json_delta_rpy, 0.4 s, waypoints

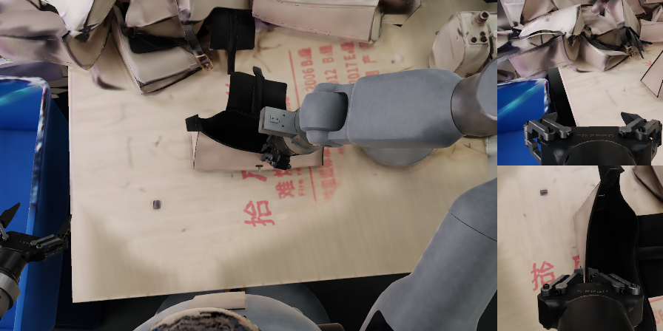R 374 -91 111, 6 34 -94, 98 -19 -1, 9. L 295 331 162, 76 -24 -60, -30 -95 1, 102. Camera 83 -38 1264, 23 -2 -97, -9 -100 0

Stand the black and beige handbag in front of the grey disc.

{"right": {"position": {"x": 2.6, "y": 1.2, "z": 5.6}, "rotation": {"roll": 0.2, "pitch": -0.3, "yaw": 0.0}, "grip": 0.00}}
